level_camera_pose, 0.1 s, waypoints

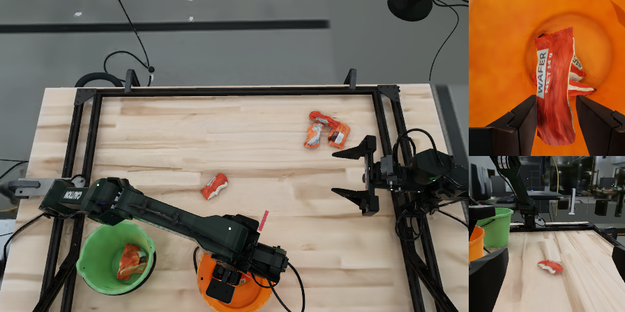R 234 835 314, -100 -1 9, 9 -3 100, 80. L 1 916 125, 6 100 -1, -36 1 -93, 28. Camera 1040, 0 92 39, 100 0 0
R558709329400499509509497600080 L500729281506600499464501407028

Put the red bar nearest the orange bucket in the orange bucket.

L501733280509600497464501407000
